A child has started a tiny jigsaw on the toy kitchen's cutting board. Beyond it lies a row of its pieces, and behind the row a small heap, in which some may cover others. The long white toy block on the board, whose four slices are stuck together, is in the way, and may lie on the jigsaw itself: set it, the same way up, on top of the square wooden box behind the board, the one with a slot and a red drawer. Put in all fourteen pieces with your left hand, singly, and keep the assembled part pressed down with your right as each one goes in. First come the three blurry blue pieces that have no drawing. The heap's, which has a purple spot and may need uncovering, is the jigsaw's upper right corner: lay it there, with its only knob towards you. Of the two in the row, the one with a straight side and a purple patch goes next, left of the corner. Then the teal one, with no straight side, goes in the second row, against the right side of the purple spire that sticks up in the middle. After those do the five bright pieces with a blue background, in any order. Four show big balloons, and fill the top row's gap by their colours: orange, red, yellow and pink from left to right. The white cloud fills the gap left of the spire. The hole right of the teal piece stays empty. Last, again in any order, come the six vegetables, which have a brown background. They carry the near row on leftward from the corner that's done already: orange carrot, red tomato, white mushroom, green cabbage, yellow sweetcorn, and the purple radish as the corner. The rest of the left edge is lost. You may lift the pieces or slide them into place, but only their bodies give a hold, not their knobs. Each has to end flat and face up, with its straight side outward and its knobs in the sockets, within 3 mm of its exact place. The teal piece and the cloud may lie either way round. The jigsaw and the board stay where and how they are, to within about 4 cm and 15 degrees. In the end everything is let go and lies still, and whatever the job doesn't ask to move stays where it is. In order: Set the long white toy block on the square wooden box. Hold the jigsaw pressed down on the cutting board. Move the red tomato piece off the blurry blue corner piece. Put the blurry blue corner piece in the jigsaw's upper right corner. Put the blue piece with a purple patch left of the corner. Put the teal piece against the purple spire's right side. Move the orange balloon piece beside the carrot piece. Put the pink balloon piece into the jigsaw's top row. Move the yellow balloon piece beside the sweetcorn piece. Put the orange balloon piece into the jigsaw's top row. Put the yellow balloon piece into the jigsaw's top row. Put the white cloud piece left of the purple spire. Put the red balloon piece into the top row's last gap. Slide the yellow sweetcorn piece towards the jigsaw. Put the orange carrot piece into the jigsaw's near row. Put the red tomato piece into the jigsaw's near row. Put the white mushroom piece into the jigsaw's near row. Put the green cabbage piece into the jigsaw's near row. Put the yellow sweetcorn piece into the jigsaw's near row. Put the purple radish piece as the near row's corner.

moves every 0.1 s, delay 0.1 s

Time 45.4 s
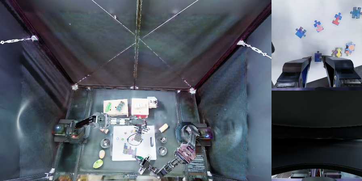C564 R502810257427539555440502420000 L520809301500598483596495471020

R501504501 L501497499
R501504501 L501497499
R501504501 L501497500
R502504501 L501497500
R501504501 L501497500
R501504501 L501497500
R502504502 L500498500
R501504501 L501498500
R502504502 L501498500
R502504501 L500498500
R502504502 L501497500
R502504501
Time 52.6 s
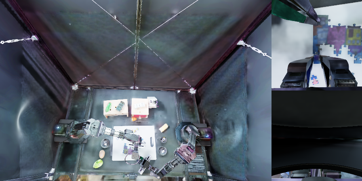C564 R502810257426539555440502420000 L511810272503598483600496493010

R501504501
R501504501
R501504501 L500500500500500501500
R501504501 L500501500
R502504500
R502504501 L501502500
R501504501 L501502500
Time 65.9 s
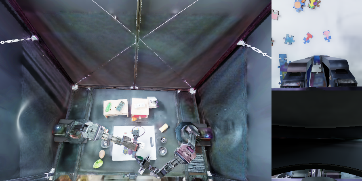C564 R502810257426539555441502420000 L507810278497599517400496506010

R501504501
R501504501
R502504500
R502504500
R501504501
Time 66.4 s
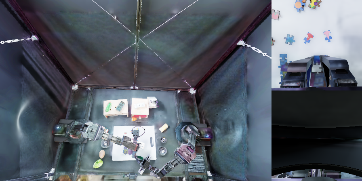C564 R502810257426539555441502420000 L507810278497599516400496506010

R501504501 L500502500
R502504500 L499503500
R502504501 L499503500
R501504501 L500503501
R501504501 L499502500
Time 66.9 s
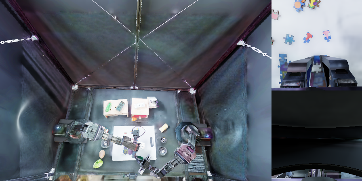C564 R502810257426539555441502420000 L507810278497599516400496506010

R502504500
R502504501
R501504501
R501504501
R502504502 L501500500
R502504500 L500500500500500500508
R502504501 L501500500500500500508
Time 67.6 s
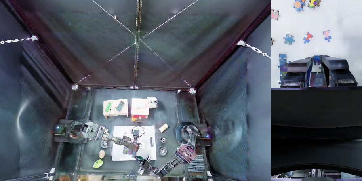C564 R502810257426539555441502420000 L507810278497599516400496506011

R501504501 L500500500500500500506
R501504501
R502504500
R502504501
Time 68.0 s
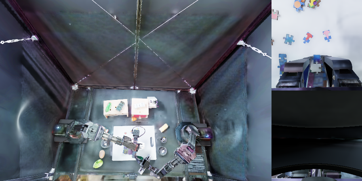C564 R502810257426539555441502420000 L507810278497599516400496506017

R501504501
R501504501
R502504501
R502504500 L501497500
R502504501 L502493500500500499500
R501504501 L502488501499500497500
R502504500 L502484502499500496500
R501504501 L499480509499502496500
R501504501 L494481516499503497500
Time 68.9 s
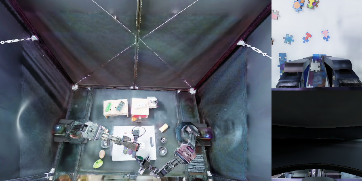C564 R502810257426539555441502420000 L507807277499599516400498508017

R502504501 L489486525500504499500
R501504501 L486491532500504501500
R502504500 L485495531501503501500
R502505501 L486497529501502501500
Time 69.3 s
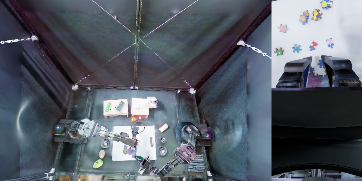C564 R502810257426539555441502420000 L504805284499599516401497514017

R502504500 L490497519
R501504501 L494496513500501500500
R501504501 L497496508
R501504501 L498495506
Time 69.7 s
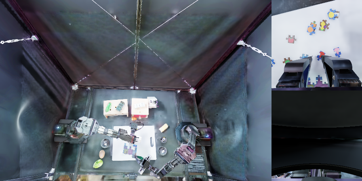C564 R502810257426539555441502420000 L501806290498599516401496516017

R502504500 L498495504
R502504500 L499495504
R501504501 L499495504
R501504501 L499495504
R501504501 L499497504
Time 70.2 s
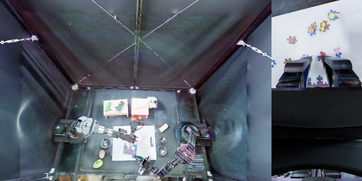C564 R502810257426539555441502420000 L501805290499599516401496516017

R502504501 L500498503
R501504501
R502504501
R502505502
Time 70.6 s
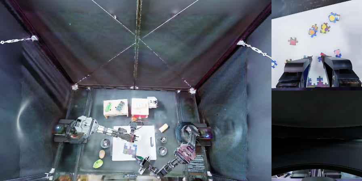C564 R502810257426539555441502420000 L501804291499599516401496516017

R501504501 L500499499500502500483
R502504501 L501499498500504500483
R502505501 L503498494498514500493
R502504501 L504496491497523500500
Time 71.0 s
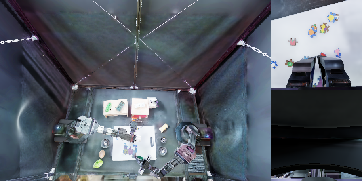C564 R502810257426539555441502420000 L501804291499599516402496521000

R502504501 L507493485495535499500
R502504501 L509491481494545499500
R502504501 L511496478495553502500
R501504501 L512499476496557504500
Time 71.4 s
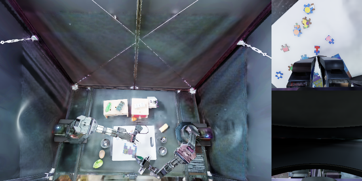C564 R502810257426539555441502420000 L503802286505600509424498565000

R502504501 L512504476498556506500
R502504501 L509509476499553507500
R502504501 L507510477500543506500
R502504501 L505510479500534505500
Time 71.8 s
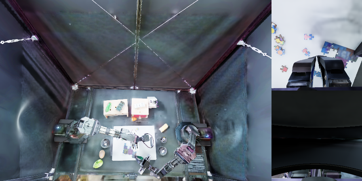C564 R502810257426539555441502420000 L507803280502600503484497599000

R502504501 L501512485500521505500
R502504501 L497515490501511505500
R502504501 L496515493501505504500
R502504501 L496513494500503503500
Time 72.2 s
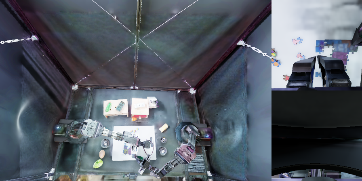C564 R502810257426539555441502420000 L506806277497600504509496600000

R502504501 L497511494500502503500
R502504501 L496511494
R502504501 L497509494
R502504501 L498507494
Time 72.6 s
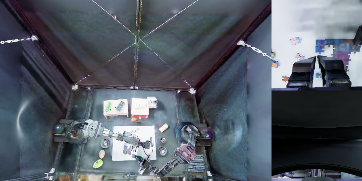C564 R502810257426539555441502420000 L506807277496600505510496599000

R502504501 L498507495
R502504502 L498507494
R502504500 L498507494
R501504501 L498507494
R501504501 L499506495
R502505501 L499503496
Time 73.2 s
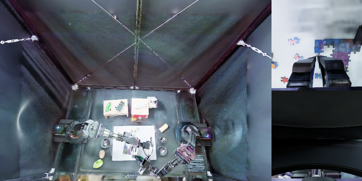C564 R502810257426539555441502420000 L505809276495600505510496599000

R502504500
R502504501
R501504501
R502504501
R501504501 L500502500
R502504502 L500503500
R502505501 L500504501500500501500
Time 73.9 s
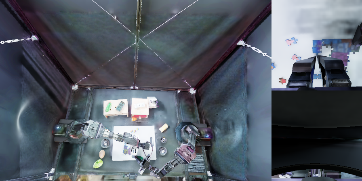C564 R502810257426539555441502420000 L505809276494600504511496599000

R502504501 L499504501
R502504501 L499503501
R502504501 L499502501
R502504502 L499501501
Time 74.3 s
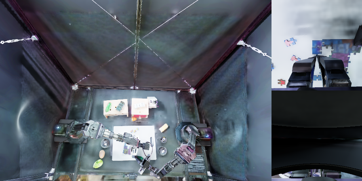C564 R502810257426539555441502420000 L505811276494600504511496599000

R502504501
R502504501
R502504501 L499501501
R502504501
R502504501
R502504501
R501504501
R502504500
R502505501
R502505501
R502504501
R501504501 L501500500
R502504500 L502500500
R502504501 L503500500500500499500
R501504501 L505500500
R502504500 L505500500
R502504501 L505500499500500498500
R501504501 L505500499
R502504500 L506500499
R502504501 L505500499
R502504500 L505500500
R502504501 L505500500
R502505501 L505500499
R502504501 L505500500
R501504501 L505500500
R501504501 L505500500
R502504501 L505500500
R501504501 L505500500
R502504501 L505500500
R502505501 L507500499500500497500
R502504501 L509500499500500496500
R502504501 L508500499500500496500
R502504501 L505500500
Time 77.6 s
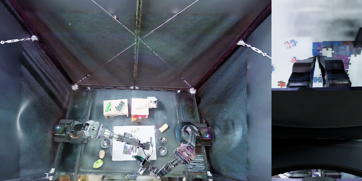C564 R502810257426539555441502420000 L506811276496600504511496599000

R502504501 L503500500
R502504501
R502504501
R502504500
R501504501
R501504501
R502505501 L500500500500500500500
R502504501 L499500500500500501500
R502504500 L500498500
R502504502 L501495499499500500500
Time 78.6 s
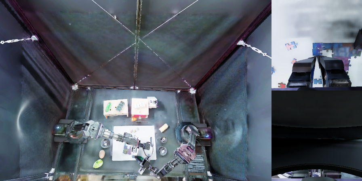C564 R502810257426539555441502420000 L507811276497600504511496599000

R501504501 L502491499499499498500
R502504501 L504488498
R502505501 L505484498499500497500
R502504501 L505482498499500496500
R502504501 L506482499499500496500
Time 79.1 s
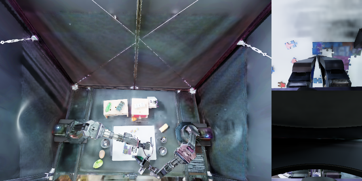C564 R502810257426539555441502420000 L506811276496600504511496599000

R502504501 L505484499499500496500
R502504501 L504487499499500497500
R502504501 L504488499
R502504501 L503489499
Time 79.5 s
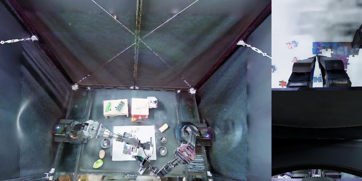C564 R502810257426539555441502420000 L507809276498600504511496599000

R502504501 L503489500
R502504501 L502491500
R501504501 L501494499
R501504501 L501497499
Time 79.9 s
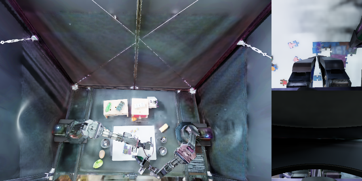C564 R502810257426539555441502420000 L507807275499600504511497599000

R502505501
R501504501
R502504501
R502504500
R502504501
R502504501
R502504501
R502504501
R502504500
R502504501 L496500502500492498500
R501504501 L492498503500486496500
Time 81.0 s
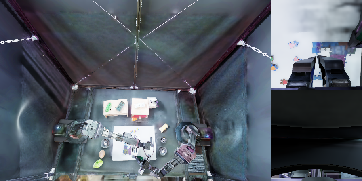C564 R502810257426539555441502420000 L508806275500600503509497600000

R502504501 L479498506501469492500
R502505501 L469500510502455490500
R502504501 L472501507502462491500
R502504501 L477503505502475494500
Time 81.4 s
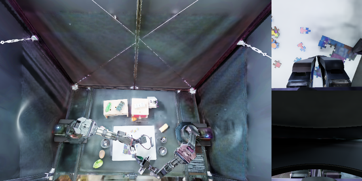C564 R502810257426539555441502420000 L502803278509599506466497594000

R502504501 L485506504502488498500
R502504501 L491507503502497500500
R502504501 L493508502
R502504501 L493508501
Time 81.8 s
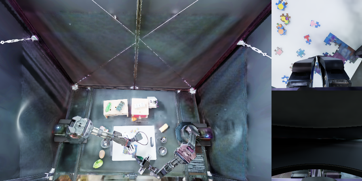C564 R502810257426539555441502420000 L499803279513599509451498587000

R502504501 L494507501
R502504501 L494507501
R502504501 L495506500
R501504501 L497505500
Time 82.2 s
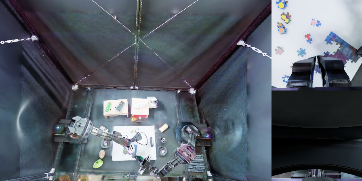C564 R502810257426539555441502420000 L498803279513599510452497588000

R502504500 L498504500
R502505501 L499503501
R501504501
R501504500
R502504501
R502504501
R502504501
R502504501
R502504501
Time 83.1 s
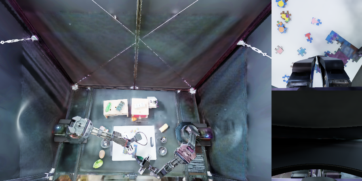C564 R502810257426539555441502420000 L497804279512599510452497588000

R502504501
R502504501
R502504502
R502504501 L502499499500496500537
R502504501 L504498499500493499537
R502504501 L514493497499481497527
R502504501 L524487494498470495508
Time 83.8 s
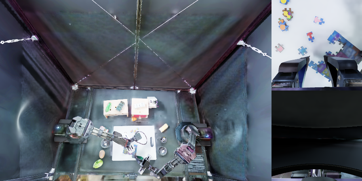C564 R502810257426539555441502420000 L497805280511599511445496583032

R502504501 L531490492497458496500
R502504501 L535494492497451496500
R502504501 L532499493498454497500
R502504501 L527502494498460498500
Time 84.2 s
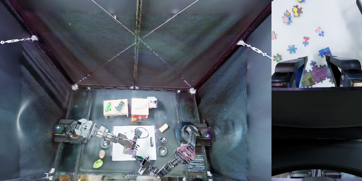C564 R502810257426539555441502420000 L506804278507599514409501542036

R502504501 L516505495499474500500
R502504501 L507507498501485502500
R502504501 L502506499501493502500
R502504501 L500504499
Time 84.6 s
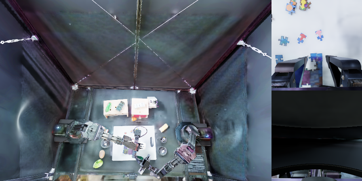C564 R502810257426539555441502420000 L510808277500599516401498510036

R502504501 L500502499500500501500
R502504502 L499501499
R502504501
R502504501 L501497499
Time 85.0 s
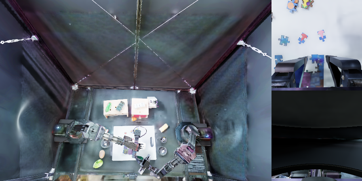C564 R502810257426539555441502420000 L509809277499599516401497510036

R502504502 L501497499
R502504501 L501497499
R502504501 L501497499
R502504502 L501497499
R502504501 L501497499
R502504501 L501498499
R502504501 L501498499
R502504501 L501498499
R502504501 L501498500
R502504501
R502504501
R502504501
R502505501
R502504501
R502505501
R502504501
R501504501 L501498499
R502504500
R502504501
R502504500
R502504500
R501504501 L499501500
R501504501 L499503500501500501500
R502505501 L498504501
R502504501 L498506500
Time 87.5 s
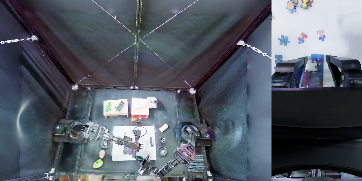C564 R502810257426539555441502420000 L509809277499599516401497510036

R502504501 L498506501
R502504501 L498506501
R502504501 L498507501
R502504501 L498506500
R502504501 L497507501
R502504501 L497506501
R502504501 L497506501
R502504501 L497506501
R501504501 L497506501
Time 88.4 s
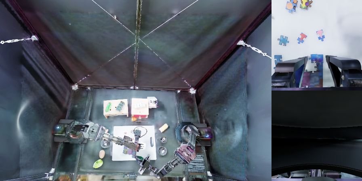C564 R502810257426539555441502420000 L510809277499599516401498510036

R502504500 L497505500
R502505501 L498503500
R502504500 L499502500
R502505501
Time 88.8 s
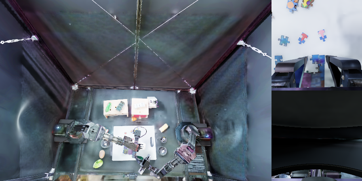C564 R502810257426539555441502420000 L509810277498599517401496510036

R502505501
R502504501
R502504501
R502504501
R502504501
R502504501
R502504501
R502504501
R502504501
R502504501
R502504501
R502504501
R502504501
R502504501
R502504501
R502504501
R502504501
R502504501
R502504501
R502504501
R502504501
R502504501
R502504501
R502504501
R502504501
R502504501
R502504501
R502504501
R502504501
R502504501
R502504501
R502504501
R502504501
R502504501
R502504501
R502504501
R502504501
R502504501
R502504501
R502504501
R502504501 L499500500500500501494
R502504502 L500499500500500500494
R502504501
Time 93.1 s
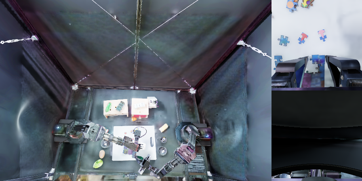C564 R502810257426539555441502420000 L509811277498599517401496510033

R502504501
R502504501
R502504501
R502504501
R502504501
R502504501
R502504501
R502504501
R502504501 L500501500500500500494
R502504501 L500501500500500500494
R502504501
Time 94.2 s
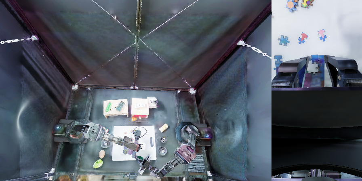C564 R502810257426539555441502420000 L509810277498599517401496510027

R502504501
R502505501
R502504501
R502504501
R502504501
R502504501
R502504501
R502504501
R502504501
R502504502
R502504501
R502504501
R502504501
R502504501
R502504501
R502504501
R502504501
R502504501
R502504501
R502504501
R502504501
R502504501
R502504501
R502504501
R502504501
R502504501
R502504501 L499500500500500500508
R502505501 L499500500500500500508
R502504501 L500500500500500500506
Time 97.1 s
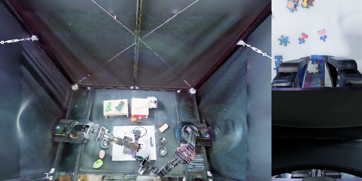C564 R502810257426539555441502420000 L509811277498599517401496510030

R502505501
R502504501
R502504501
R502504501
R502505501
R502504501
R502504501 L501496499
R502504501 L502492499499500499500
R502504501 L503487500499500497500
